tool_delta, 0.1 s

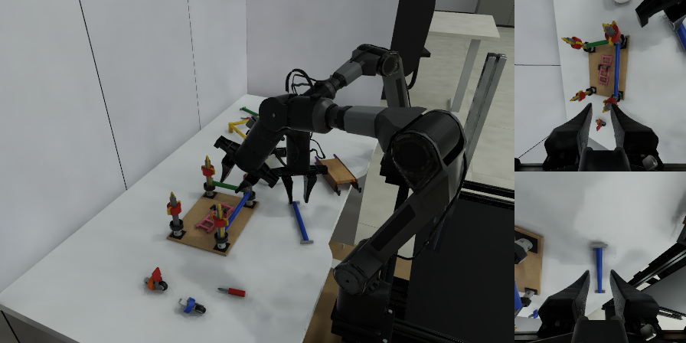R 104 594 791, 4 97 -25, 99 -1 11, 33. L -51 470 683, -44 86 25, 81 50 -31, 31. Camera 643, 0 55 84, 100 0 0

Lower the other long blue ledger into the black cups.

R497499530501499499499 L500500500500500500501
